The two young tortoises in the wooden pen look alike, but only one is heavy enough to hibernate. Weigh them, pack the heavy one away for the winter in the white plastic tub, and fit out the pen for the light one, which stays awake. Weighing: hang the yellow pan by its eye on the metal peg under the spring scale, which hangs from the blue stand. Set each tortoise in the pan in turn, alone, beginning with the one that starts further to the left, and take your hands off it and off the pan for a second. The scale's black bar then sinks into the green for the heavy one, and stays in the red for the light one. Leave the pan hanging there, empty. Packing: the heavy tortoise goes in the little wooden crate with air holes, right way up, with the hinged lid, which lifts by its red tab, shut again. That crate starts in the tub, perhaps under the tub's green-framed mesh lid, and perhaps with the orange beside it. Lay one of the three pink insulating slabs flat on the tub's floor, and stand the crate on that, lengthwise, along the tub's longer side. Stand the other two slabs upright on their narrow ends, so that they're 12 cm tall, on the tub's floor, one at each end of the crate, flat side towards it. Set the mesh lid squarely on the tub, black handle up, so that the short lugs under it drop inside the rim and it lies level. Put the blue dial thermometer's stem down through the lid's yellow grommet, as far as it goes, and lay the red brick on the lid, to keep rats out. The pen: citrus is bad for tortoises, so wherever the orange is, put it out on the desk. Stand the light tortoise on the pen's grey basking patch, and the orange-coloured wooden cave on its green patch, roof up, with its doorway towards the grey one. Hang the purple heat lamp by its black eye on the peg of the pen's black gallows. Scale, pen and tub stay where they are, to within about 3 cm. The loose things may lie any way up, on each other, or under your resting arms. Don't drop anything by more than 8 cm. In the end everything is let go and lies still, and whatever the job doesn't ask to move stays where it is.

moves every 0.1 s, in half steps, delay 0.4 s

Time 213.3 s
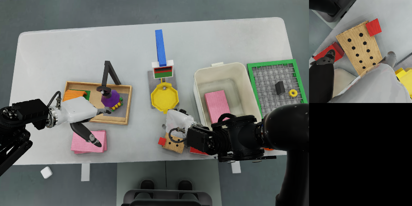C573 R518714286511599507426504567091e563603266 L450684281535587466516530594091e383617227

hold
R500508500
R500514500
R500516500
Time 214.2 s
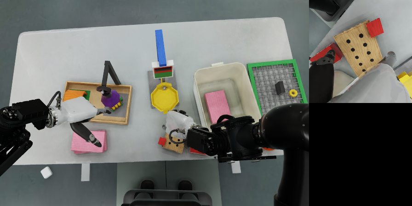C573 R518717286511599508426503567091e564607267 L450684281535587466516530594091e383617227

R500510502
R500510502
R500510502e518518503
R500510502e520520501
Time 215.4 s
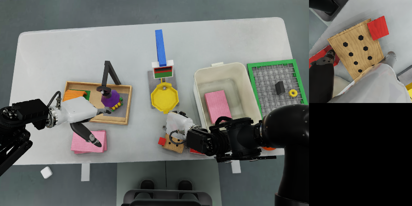C573 R518723287511599508425503567091e568614269 L450684281535587466516530594091e383617227

R502502500500500498485
hold
hold
hold
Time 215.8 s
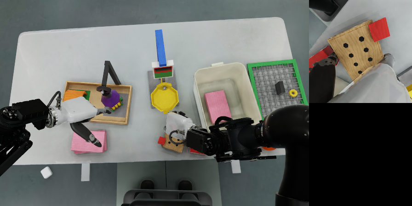C573 R518723287510599508425503566082e569615269 L450684281535587466516530594091e383617227

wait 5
R504476496
R505448492
R503416490506498500490
R509402485508496501490
R511390483506492502490
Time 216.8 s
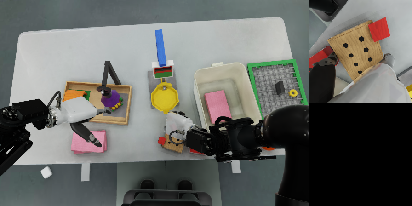C573 R518723286512599507425504566082e570613268 L450684281535587466516530594091e383617227

R515384485506488500490
R526384500506486500490
R533386511504482502490
R546402533506484504490
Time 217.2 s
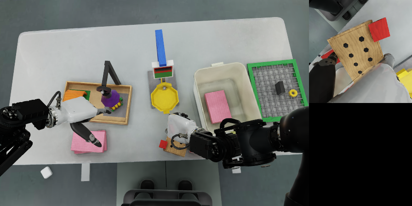C573 R520705281511599509423503563082e575600263 L450684281535587466516530594091e383617227

R552420550510488505490
R541450545508496503490
R526470532506498502490
R520484524
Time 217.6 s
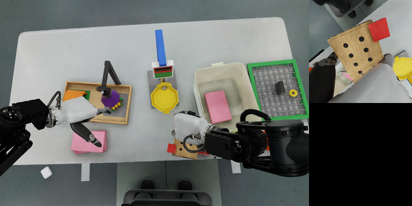C573 R527686280510599510415503552082e585586251 L450684281535587466516530594091e383617227

R520486524504498502490
R517488519
R517492519502498500490
R518494523
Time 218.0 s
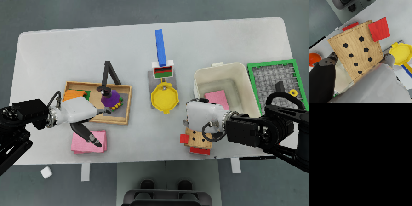C573 R534679287509599514413501549082e593583244 L450684281535587466516530594091e383617227

R520494524502498500490
R522496522502498500490
R519496519
R519500519502498502490
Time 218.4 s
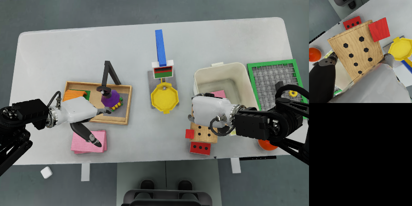C573 R537678290508598515412500548082e595584243 L450684281535587466516530594091e383617227

R518502521
R522504522500498500490
R522502522502496500490
R519502519
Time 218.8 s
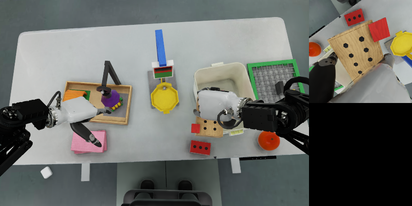C573 R541677294508598517411499546082e596585243 L450684281535587466516530594091e383617227

R519506519
R519510519500498500490
R521512520
R521510520500496500490
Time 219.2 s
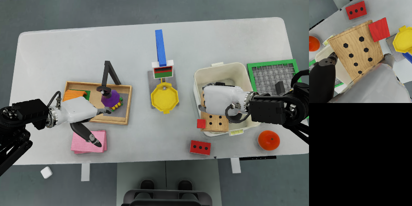C573 R545678298507598518410499544082e598586244 L450684281535587466516530594091e383617227

R517510517
R515514517498498500490
R515516515498496498490
R517518517
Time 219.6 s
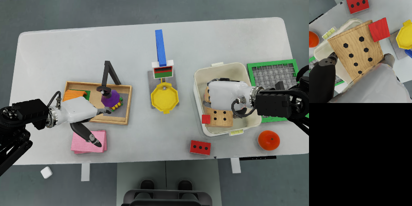C573 R549680302507598518409498542082e598588245 L450684281535587466516530594091e383617227

R517518517500496500490
R513516515
R511518513498496500490
R509522515
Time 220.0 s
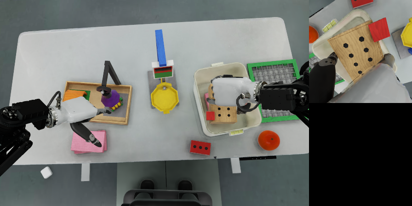C573 R552682306507598518408499540082e597591248 L450684281535587466516530594091e383617227

R511526515498496500490
R509526513e505530514
R507522513498496498490e507528511
R511526509
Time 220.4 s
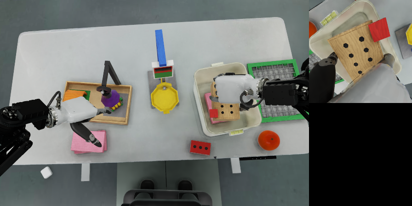C573 R555686309506598517407499538082e597594250 L450684281535587466516530594091e383617227

R509528509496498500490
R503528510
R503530510498496500490
R501524508
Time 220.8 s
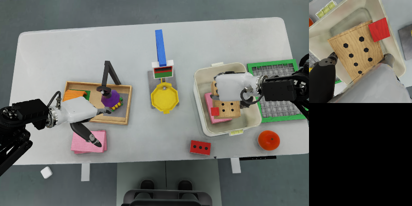C573 R557691311507598517406501535082e597599253 L450684281535587466516530594091e383617227

R499524508498498500490
R498524506498498500490e501530510
R498524504498496500490e501530508
R506526502
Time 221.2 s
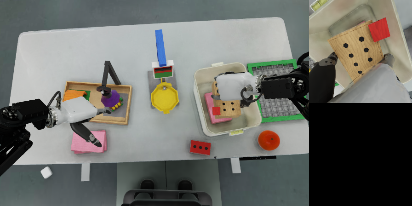C573 R558696313506599515406501533082e596603256 L450684281535587466516530594091e383617227

R502522504496498500490
R498518506
R496514504
R496512502
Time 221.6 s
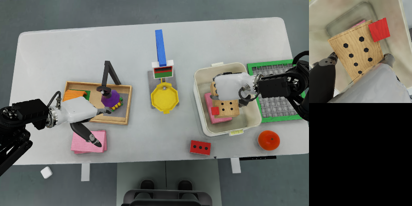C573 R558700314507599514405502532082e595608258 L450684281535587466516530594091e383617227

R496510504500498500490
R496512504
R496512502e504518500
R496510502e506518500
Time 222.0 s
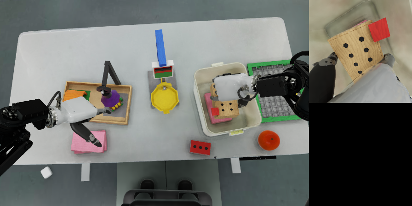C573 R558703315507599513405502531082e594611260 L450684281535587466516530594091e383617227

R504512500
R504510502498500498490
R498508504
R496508502
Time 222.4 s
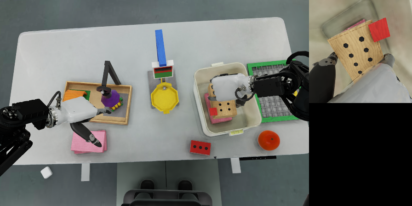C573 R557705315506599513404502529082e594613260 L450684281535587466516530594091e383617227

R496508502
R496508504500498502490
R496508504
R496510502
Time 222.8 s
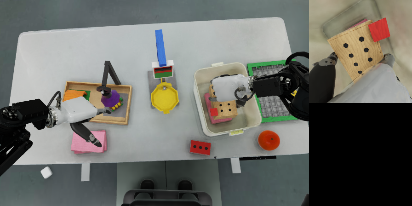C573 R557708315508599512404504529082e593615261 L450684281535587466516530594091e383617227

R496508502
R498502502
hold
R498498502
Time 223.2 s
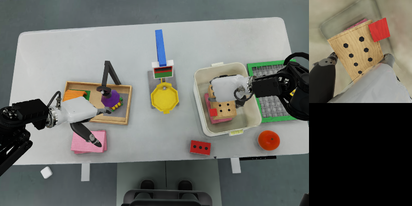C573 R557709316507599512404503529082e593616261 L450684281535587466516530594091e383617227

R498498502
R498498504
hold
hold
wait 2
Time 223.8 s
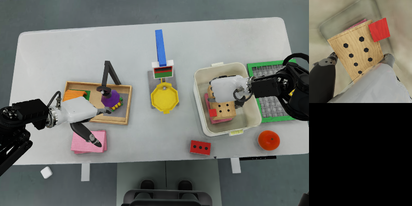C573 R557710316507599512404503529082e592617262 L450684281535587466516530594091e383617227

R498506498
R500510498498498500490
R500514498
R500514498
R500512498500498502490
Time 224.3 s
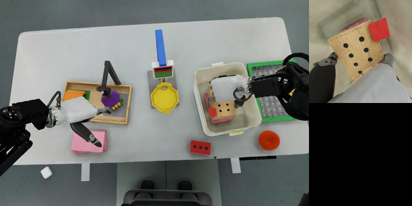C573 R557710316506599512404503529082e592618262 L450684281535587466516530594091e383617227

R502510500
R502510498
R500508498
R500510500
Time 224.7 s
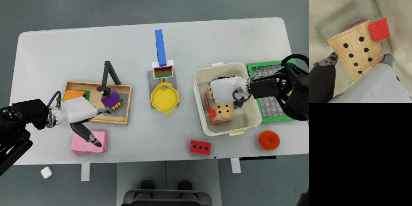C573 R557712315506599511404502527082e592619262 L450684281535587466516530594091e383617227

R502510500
R502510500
R502510500
R502512500
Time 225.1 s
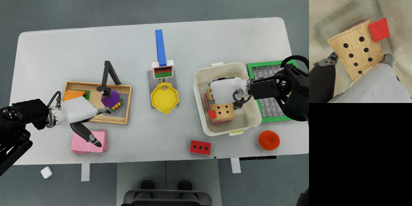C573 R557714315505599511404502527082e591621262 L450684281535587466516530594091e383617227

R502512500
R500508500
R500504500500498500515
R502502502500498500515e506508496
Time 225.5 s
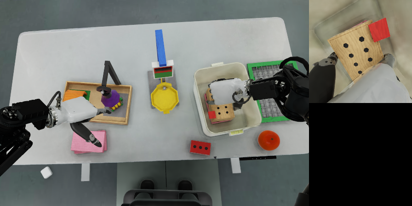C573 R557716315505599511404502527082e591622263 L450684281535587466516530594091e383617227

R502502500500500498510
R508506497
R506502498
R502498504
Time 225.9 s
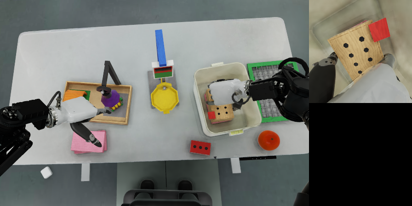C573 R556716316504599512403501525090e591623263 L450684281535587466516530594091e383617227

hold
hold
hold
hold
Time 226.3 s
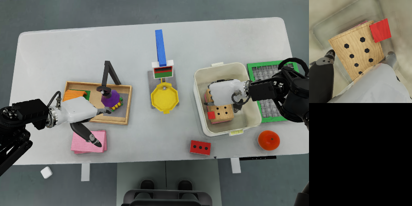C573 R557717315506599511404502526091e591624262 L450684281535587466516530594091e383617227

hold
hold
hold
R498472496
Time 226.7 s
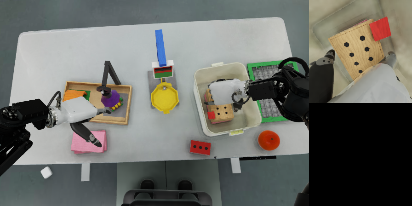C573 R557717315506599511404503526091e592622262 L450684281535587466516530594091e383617227

R499444492500502502500
R506422494504516506500
R517418491505530510500
R519418485503536514474
R517420481501536516474
R510422473499536516461
R503424462495536516475
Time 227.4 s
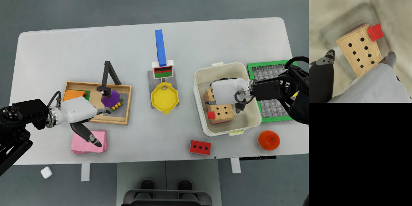C573 R557706312503599511407499536091e598614257 L450684281535587466516530594091e383617227

R498446468495524512490
R500468478499514508500
R499482482500512506500
R499484484498510506500
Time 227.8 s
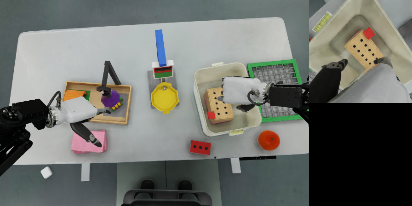C573 R559691305495600507419492559039e608605246 L450684281535587466516530594091e383617227

R499486486498508504500
R499488486498508504500
R497488488498508504500
R498490494
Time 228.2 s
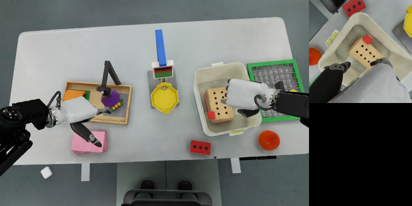C573 R558687301491599506425489565039e612602239 L450684281535587466516530594091e383617227

R498494494500504502500
R499496492500506502500
R497498490500506502500
R497496492500504502500
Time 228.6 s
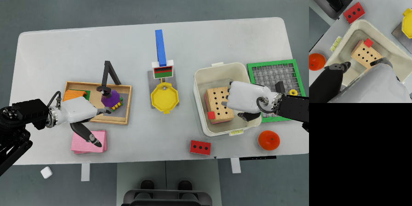C573 R558685298490599504428489569039e614602236 L450684281535587466516530594092e383617227

R499496492498504502500
R498496494498504502500
R498498494500504502500
R498498494500504502500
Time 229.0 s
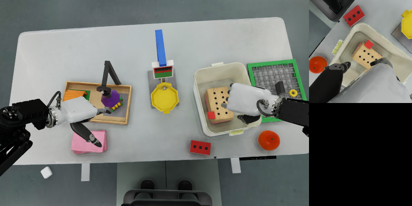C573 R557685296489599504430489571039e615601235 L450684281535587466516530594092e383617227

R499498492500506502500
R496498494500506504500
R497498492
R499498492498504502500e498492496
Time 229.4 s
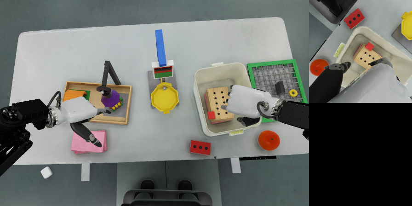C573 R557685294488599503432489572039e615601233 L450684281535587466516530594092e383617227

R499498492e498492496
R494490502
R498496502
hold
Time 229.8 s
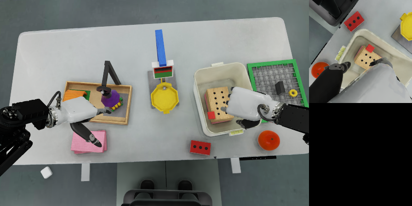C573 R557685291486599502435490575039e616601232 L450684281535587466516530594092e383617227

hold
hold
hold
hold
